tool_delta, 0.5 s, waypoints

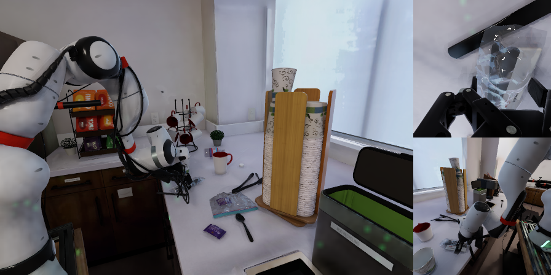R -131 500 912, 25 93 28, -74 0 67, 72. Camera 512, -1 27 96, 100 4 0

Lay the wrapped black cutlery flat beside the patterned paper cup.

R424559383507500518460
